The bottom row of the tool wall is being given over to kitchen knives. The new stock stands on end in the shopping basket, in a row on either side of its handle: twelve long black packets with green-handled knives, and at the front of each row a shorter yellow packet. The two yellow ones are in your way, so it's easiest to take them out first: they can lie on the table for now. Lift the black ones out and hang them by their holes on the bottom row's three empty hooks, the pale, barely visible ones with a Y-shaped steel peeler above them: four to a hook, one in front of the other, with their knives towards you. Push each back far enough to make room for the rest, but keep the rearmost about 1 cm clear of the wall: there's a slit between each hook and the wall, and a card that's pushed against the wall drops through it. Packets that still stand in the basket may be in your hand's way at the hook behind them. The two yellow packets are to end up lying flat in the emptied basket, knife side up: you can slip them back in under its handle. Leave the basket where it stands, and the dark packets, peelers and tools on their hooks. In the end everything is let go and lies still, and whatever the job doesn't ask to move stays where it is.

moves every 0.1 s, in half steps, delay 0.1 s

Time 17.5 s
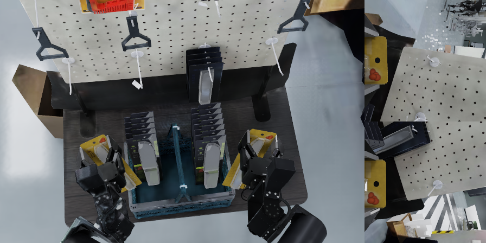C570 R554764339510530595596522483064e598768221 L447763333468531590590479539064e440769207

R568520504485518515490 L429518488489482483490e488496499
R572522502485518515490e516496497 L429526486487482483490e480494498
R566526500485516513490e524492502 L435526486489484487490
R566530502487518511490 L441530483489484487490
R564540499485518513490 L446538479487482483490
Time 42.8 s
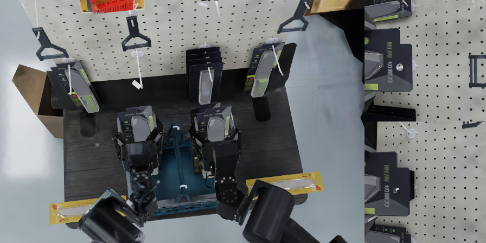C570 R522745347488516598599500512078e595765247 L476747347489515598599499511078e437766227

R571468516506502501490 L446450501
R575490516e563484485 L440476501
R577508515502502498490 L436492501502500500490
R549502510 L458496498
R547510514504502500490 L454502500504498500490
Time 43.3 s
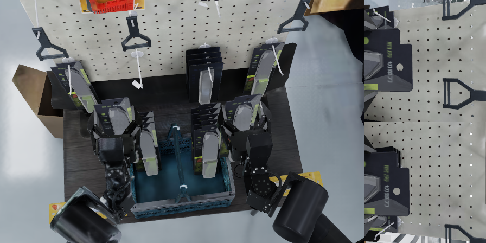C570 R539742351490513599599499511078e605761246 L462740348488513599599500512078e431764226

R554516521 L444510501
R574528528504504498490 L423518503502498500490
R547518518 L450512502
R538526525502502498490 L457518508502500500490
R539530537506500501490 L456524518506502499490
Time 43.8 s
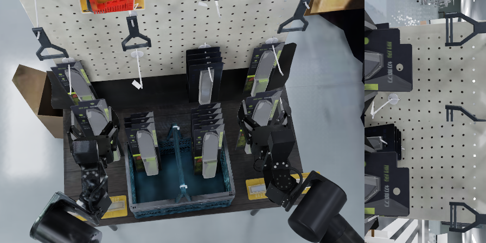C570 R549745356489509599599500512078e612759241 L451743349490509599599498510078e425762220

R554542547506502499490 L438534521506498503490
R536530529 L459524513
R531530531504504498490 L464526519506498503490
R532532543508502499490 L465530531510500501490
R536546547506502499490 L461546535506500501490
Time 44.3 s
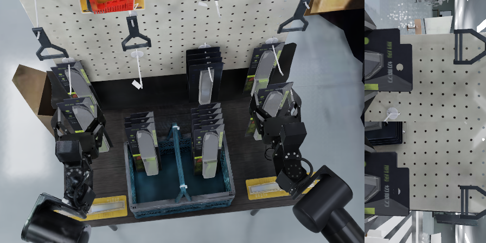C570 R559755367490503599599498510078e613759241 L440751355490503599599498510078e424761219

R527532536 L472530528506500501490
R518530530502500500490 L480526522
R512526525 L488526521504500500490
R510528523502502500490 L490524519
R506520519 L493518515
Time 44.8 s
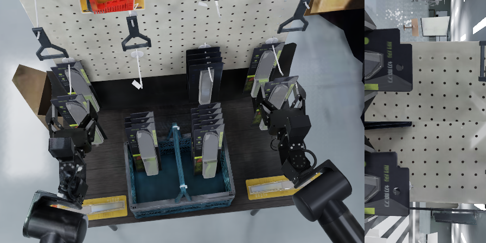C570 R563761374490501600599498510078e611759243 L435758360490501600599497510078e426762221

R505516514 L493512513504500502490
R507512513 L495508512
R505510510502500500490 L495510508
R503510510 L497506508
R503512510 L497508510
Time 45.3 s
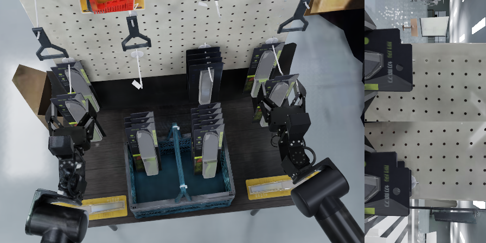C570 R565765377490500600599498510078e609760244 L434762363490499600599497510078e428763223

R503510510502500500490 L497508510504500500490
R501506506 L497502506
hold
L502496500
L502496500
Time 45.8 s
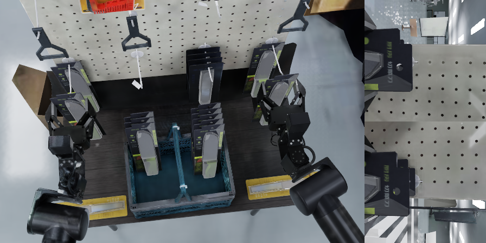C570 R565767378490499600600498510078e608760245 L433763364490498599599497510078e429763224

hold
hold
hold
R499502506 L499502506
R497506512 L499506512
R495508514 L499510514
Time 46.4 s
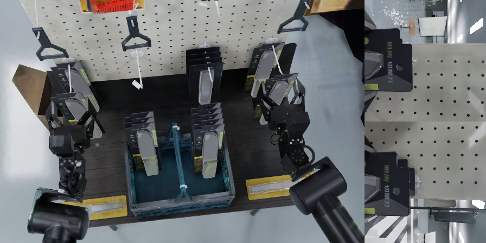C570 R565767379490499600599498510078e607761246 L434763365490497600600497509078e429763225

R495510516 L499510514
R496510518 L497510516
R496510518 L494510518
R496510520 L494512522
R496512522 L496512524
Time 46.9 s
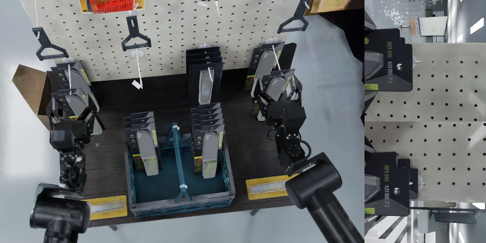C570 R564770383490499600599498510078e603761250 L433766369491497600600497509078e431763230

R495506534 L495510534
R492502542 L492506542
R494496528 L494502528
R494496524 L494500524
R496498526 L496504526
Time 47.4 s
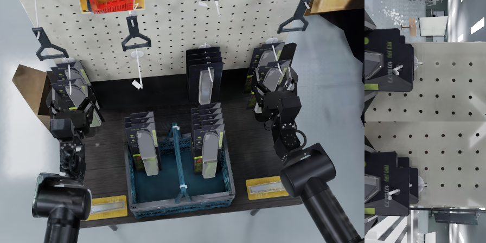C570 R562771390490499600599498510078e598760255 L432767376491498600600497509078e434762237

R496494528 L496502526
R496494522 L496500520
R497496516 L497500516
R497498514 L497502516
R497498514 L497502516
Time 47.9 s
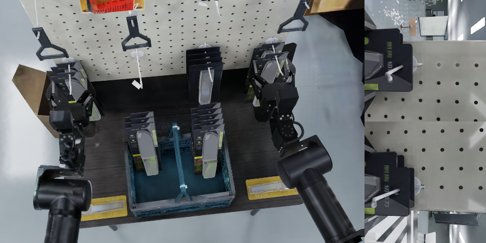C570 R561770395490499600599498510078e595758260 L431768381490497600600497509078e435760242

R497498516 L497502514
R497498516 L497500514
R499498510 L499502508
L500500504
hold
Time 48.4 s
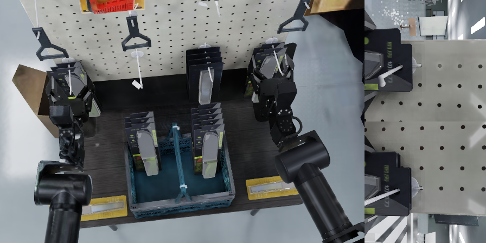C570 R560769398490499600599498510078e593757262 L431768384490497600600497510078e436759244

hold
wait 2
R500500500502500500514 L500502500498500502514
R500500500502500500513 L500502500500500502514
R498502500500500500511 L498498500500500500512
L498504500
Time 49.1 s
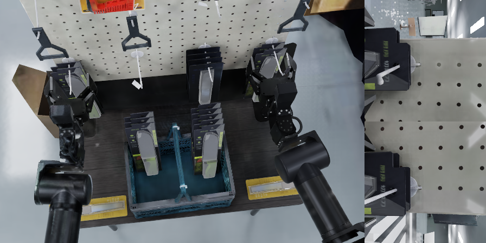C570 R561769398490498600600498510090e593757262 L431768384491498600600498509091e436759244

hold
hold
hold
R500502476 L502500478
R502502452 L506502458
R498514434496500500500 L513510441496500500500
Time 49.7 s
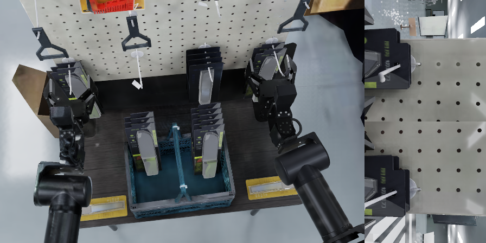C570 R560769394490498599599498510090e595759258 L431767380491498600600498509091e435760240

R490518427 L522516436492500499500
R484518428494498499500 L526514436492500499500
R482522430492498499500 L529516438492500499500
R482520430 L531518438490500499500
R480522428494498499500 L531518440490500499500
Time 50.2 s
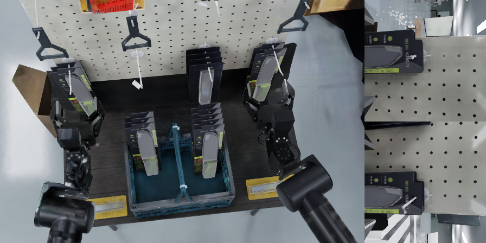C570 R557773377490502599599498510090e602762246 L438771365490505599599499510091e431764226

R478524428492498499500 L531516438490500499500
R478520430494500501500 L531516438490500499500
R478522430494500501500 L531516438490500499500
R478524428494498499500 L533518443490500499500
R478522430494498499500 L537518445490500499500
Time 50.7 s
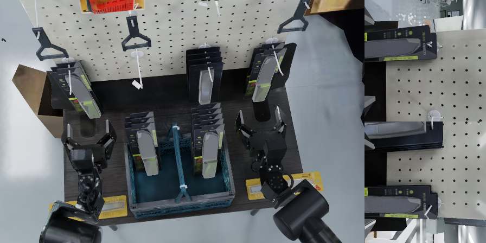C570 R552777360490507599599499510090e606764235 L445774351489513599599500511091e430765214

R476522434494498499500 L538516449490500499500e512506459
R463520441494498499500e489510461 L550518458492500497500e521510470
R452522446494500499500e477514466 L555516467494500499500
R457518458 L550514476494500499500
R450516474496498502500 L555512491494500499500
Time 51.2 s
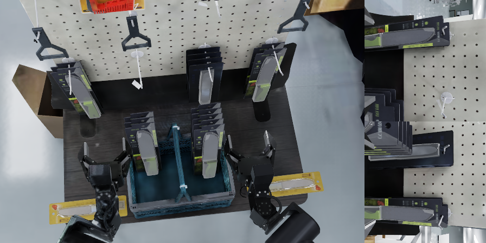C570 R543782346489511599599499511090e604766227 L456778341489520597599499512091e433766208

R439516483 L562512499
R435514484496500500500 L564508503498502502500
R461510491 L538506503
R470506495 L530504505
R470508497 L528506504498498502500
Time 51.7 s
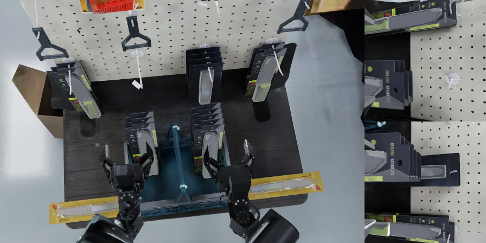C570 R530785343489513599599499511090e596769227 L469781341489523597599500512091e439769211

R466508495 L534506505
R474506498498500502500 L526502506
R480506498 L520502504
R482504498e499498516 L516502501
R484506499e504498518 L514502503
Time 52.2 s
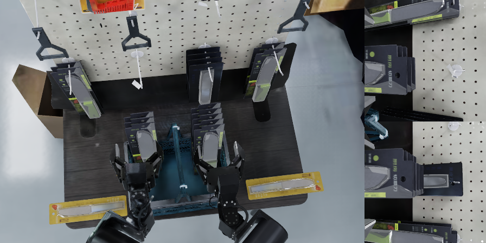C570 R524786342490514598599500510090e592770228 L474781342489524596599500512091e442770213

R486504501 L514502503e493498513
R486504499 L514500503498500500500e491496515
R488504497 L516502503
R492502499 L510502501
Re505498508 L504502500
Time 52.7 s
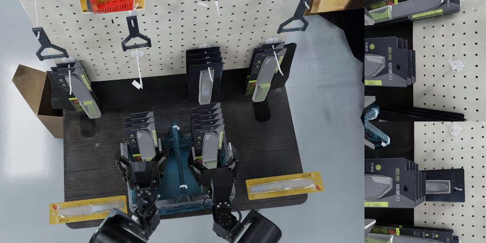C570 R521787342489514598599500511090e592769230 L477782342489524596599500512091e442770215

Re507498507
hold
hold
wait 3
R501502512498498500500 L499504514
R500504526 L498506526
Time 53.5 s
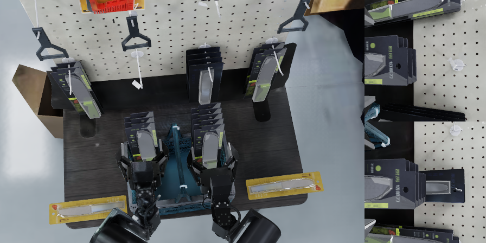C570 R521787342488515598599500512090e592769232 L477782343489525596599500512091e442770216

R499502540 L497506536
R496502544 L496506542502500500500
R497500534e495494534 L495504534
R498498522e503492530 L496502522e490494525
R497498510502500498478 L497500512502500502478e487494517
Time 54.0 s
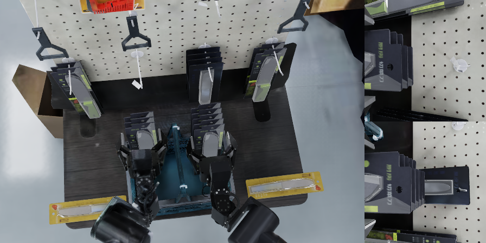C570 R521788350489515598599500512090e590769237 L476784351488524596599499512091e444769221

R498498504502500498478 L500500504502500502478
R500500500500500500483 L502500500500500500484
R500500500500500500491 L500500500500500500492
R500500500500500500491 L500500500500500500492
R500500500500500500491 L500500500500500500492
R500476500 L500480500
R500452500 L500460500
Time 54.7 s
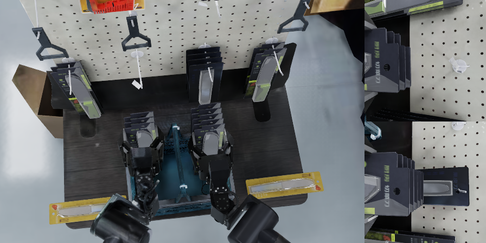C570 R520788350489515598599499512078e591768240 L476784351488525596599500512078e442769224

R498406504 L500416502
R500382504 L498390504
R500364504 L497372506
R500366504 L498374504e488484543
R502368504 L498374504e492482551
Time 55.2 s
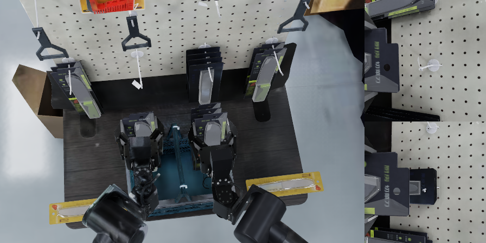C570 R520763350489516598599499512078e593766244 L476761351488526596599500512078e441767230

R504370504 L496372506
R525396508 L482388504
R545420512506500503490 L469404505506500499490
R567462516e552484504 L451442504
R571486516506500501490e561484489 L442468503506500501490
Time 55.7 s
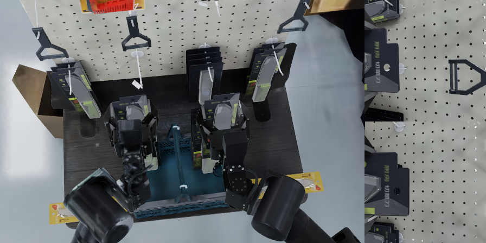C570 R528742352488514598599500512078e597763250 L471739352489524596599500512078e438763238

R575498516 L438488501e451488482
R573510516504502500490 L434500498
R571514520 L430506500504500498490
R570522522504502498490 L426512500
R547514516 L448512500
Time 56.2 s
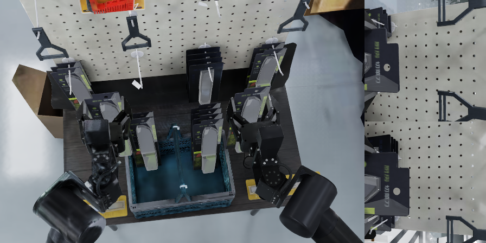C570 R545744357488510599599500512078e609759246 L456738352491521597600499510078e428760233

R540524522504502498490 L451516506504496502490
R541530532506500501490 L449522512508500501490
R555542539506502499490 L435534512506498503490
R536526523 L455522506
R532530527502502500490 L463526513504498502490
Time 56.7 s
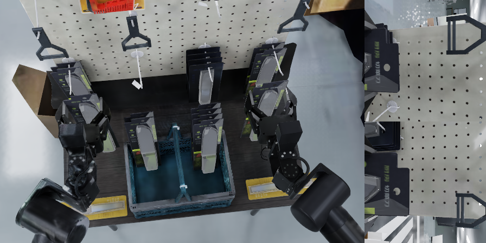C570 R555751364489506599599498511078e613758242 L445744354490518598599498511078e423759226

R533534537506500501490 L462532523508500501490
R540542544508502499490 L456548524508500503490
R527532530506502501490 L468538517
R516530523 L477536514502498502490
R510526523502500500490 L485528515504500500490
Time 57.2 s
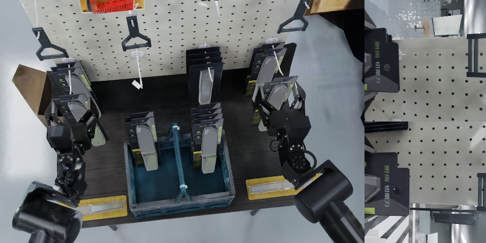C570 R562759372489501599599498511078e612759243 L437751359490511599599498510078e422759224

R508524521 L489528515
R507520517502500500490 L491524511
R505514512 L493516509502498502490
R503512510 L493510509
R501508510502500500490 L495508508504500502490
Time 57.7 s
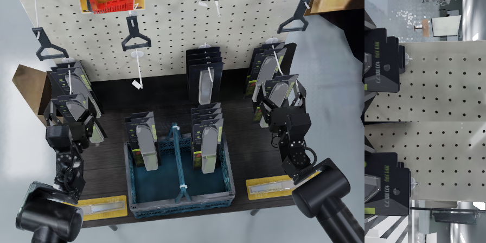C570 R564764376489500599599498511078e610760244 L435758362490511599599497510078e424760224

R501508510 L493506507
R503510508 L495510508
R503510508502500500490 L495508508
R499504506 L497502506
L498498502
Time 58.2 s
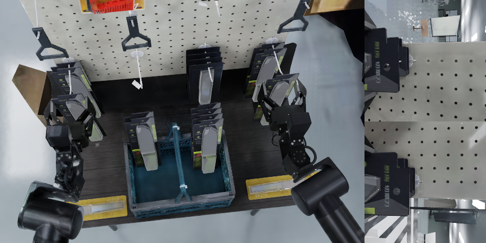C570 R565767378490499599599498510078e609760245 L434760363490510599599498510078e425761225

R498496502 L500494502
L500494502
R498496500 L500496500
hold
hold
hold
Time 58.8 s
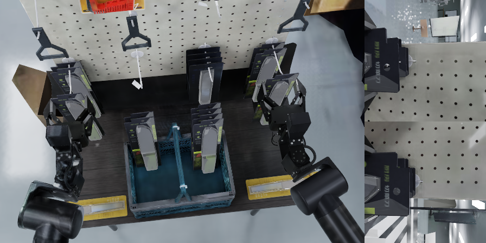C570 R565767378490499599599498510078e608760246 L434760364490509599599498510078e425761226

hold
R496502506 L499502506
R493506509 L499504512502502498490
R495510514 L496506518
R497510516 L494508518
R498512518 L494508518
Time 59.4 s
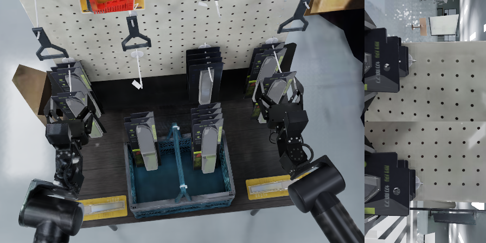C570 R564768380489499599599498511078e606760247 L434761366491508599600497509078e426761227

R496512520 L496510520
R496512522 L494510524
R496514526 L496510526
R495508530 L493506530
R495502530 L495504532
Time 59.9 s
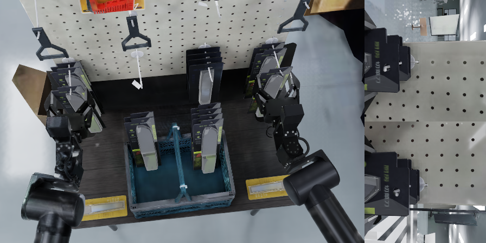C570 R563771386489499599599498511078e602760251 L433764372491508599600497509078e428760232

R496498526 L494500528
R498500520 L496498520
R499500516 L497498516
R499500516 L497500516
R497500516 L497500516
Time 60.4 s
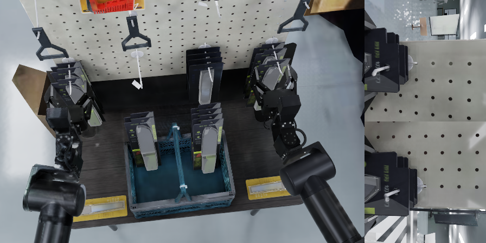C570 R562770391489499599599498511078e598759256 L432764377491508599600497509078e429760237

R497500516 L497500516
R499500514 L497500516
R499500508 L497500512
L497498506
hold
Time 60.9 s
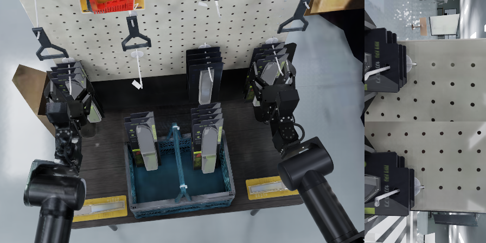C570 R561770393489499599599498511078e597759258 L431765380491508599600497509078e430759240

hold
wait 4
R502500500502502500514 L500500500500500500514
R500500500502502500513 L500500500500500500514
R500502500500500500511 L500500500500500500512
hold
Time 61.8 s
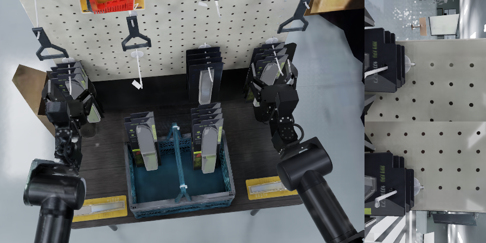C570 R561770394490498599599498510090e597759257 L431764380491508599600497509091e430759239

hold
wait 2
R500504474 L504502476
R500504448 L508504455
R490514431496500500500 L517514441496498500500
R482518430494500499500 L525522438492498499500
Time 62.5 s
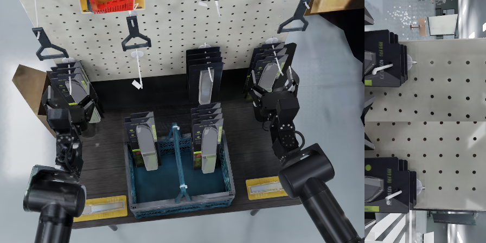C570 R561770386491499600600497509090e600760252 L433765373490508599599499510091e429760234

R476520430494498501500 L532524436492500497500
R484514454 L519516462
R482516454496498500500 L521518462496500498500
R479516444494500499500 L528520452494500499500
R470524431492498499500 L537530443492500499500
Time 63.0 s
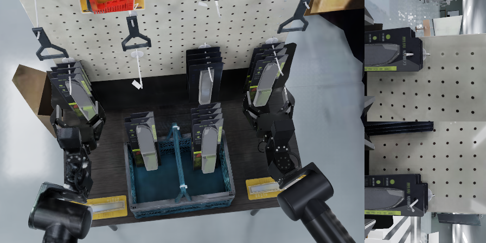C570 R556774372490503599600498510090e604763243 L439769361489512599599500511091e428763224

R480514454 L525522462494500497500
R480514456496498500500 L529522462494500497500
R477516444496500500500 L534522455494500497500
R468524431494498501500e498510452 L543528447492500497500
R480516456 L527522466494500499500
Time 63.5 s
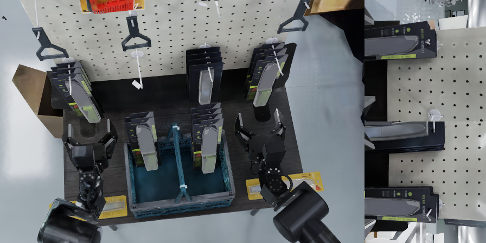C570 R550779358489507599599498511090e606764235 L446773350488517598599499512091e429764216

R473514464496500502500 L536518475496500500500
R459514460496500500500 L548518474494500499500e527514484
R448520453494498501500 L559522473494502499500
R443516467 L559518485
R434514478496500500500 L565518496496500500500
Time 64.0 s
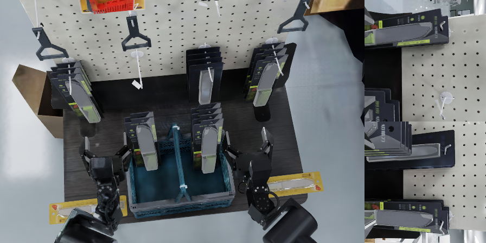C570 R539783349489511599599499511090e602767229 L459778345488521597599500512091e434767212

R431516482 L568516502
R459506490 L542506504
R466506495 L532506503
R466506497498500500500 L530506505498498500500
R462506495 L536508503
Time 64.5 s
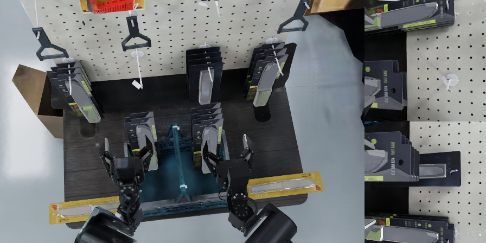C570 R529785346489513599599499511090e595769230 L469780345488522597599500512091e439769214

R472504498 L528506504
R476504498 L522506502
R480502498e497498516 L518504502e497498512
R484502499e502496518 L516502501e493496513
R486500501 L516504503
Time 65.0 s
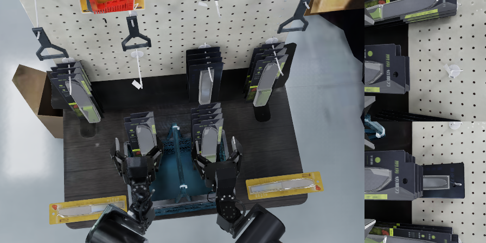C570 R523786346489514598599499511090e592769232 L474781346488522597599501512091e442770217

R484502499 L516506501
R484502499 L516506501
R490500499 L510504501
R496498500e505496510 L504502500
Re507496511 Le489496507
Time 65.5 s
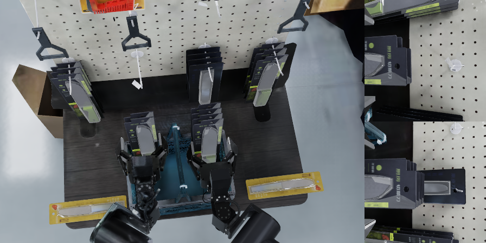C570 R521787345489514598599500511090e591769234 L476781346488522597599500512091e442769218

Le489496507
hold
hold
hold
hold
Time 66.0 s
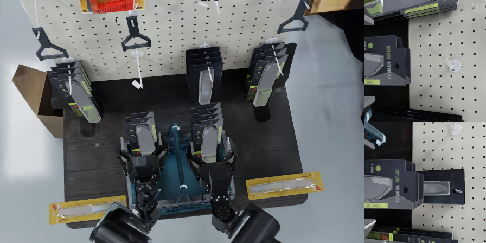C570 R521787345489513598599499511090e592769235 L477781346488522597599500512091e441769219

hold
hold
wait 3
R499502514 L499504512496500500500
R498504528498500502500 L498508526
R495502538 L497506538498500500500
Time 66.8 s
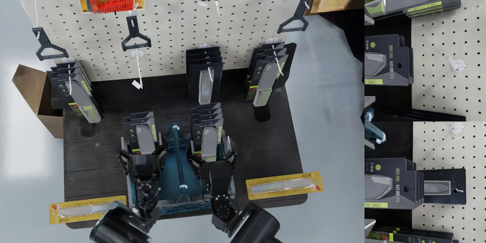C570 R521787348489514598599500511090e591769236 L476783348488525596599500512091e441769221

R496500542 L497510540498502498500
R497500532e497492534 L495506532
R498500524e503492530 L494502524e492492525
R497498512502498498478 L499500512500498500478e490494517
R498498504500498500478 L500498504500500502478
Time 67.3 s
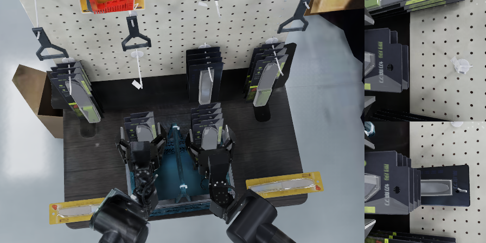C570 R520788355489514598599500511085e589768242 L475785355489526596599499512086e442768226

R498500500500500500483 L504500500500502500484
R498500500500500500491 L500500500500500500492
R498500500500500500491 L502500500500500500492
R498500500500500500491 L502500500500500500492
R498476500 L502480500
R498454500 L500460500
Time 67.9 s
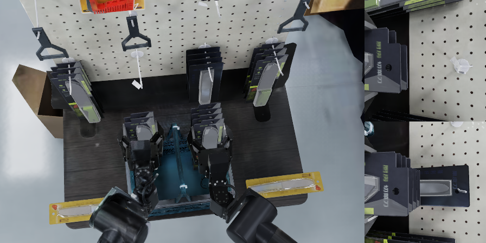C570 R520787354489515598599500512078e590767243 L476785355489527596599500511078e441767228

R502410502 L498418502
R504384502 L496390504
R502366504 L497372506
R500368504 L496374506
R504370504 L496376506
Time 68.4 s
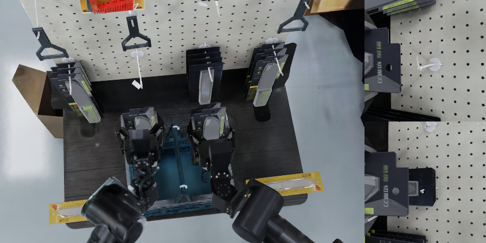C570 R520763354489516598599500512078e593765248 L476762355489528595599500511078e440765233

R506372504 L496374506
R525396508 L483390507
R543418512506500503490 L469402505506500499490
R565458516e550482504 L451440504e464478517
R573482516506502501490e559484491 L442464503e454482498
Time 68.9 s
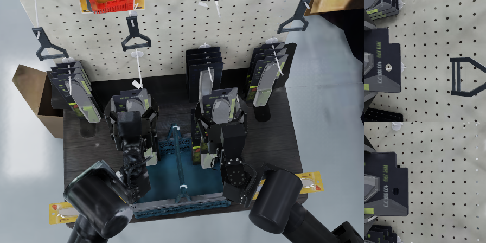C570 R529742357488513598599500512078e598761253 L470739355490526596599499510078e437761241

R573496514 L438484501504496502490
R569508514504500498490 L436494501
R571514518 L430506500504500500490
R575520520504502500490 L422510499
R549514512 L448510500
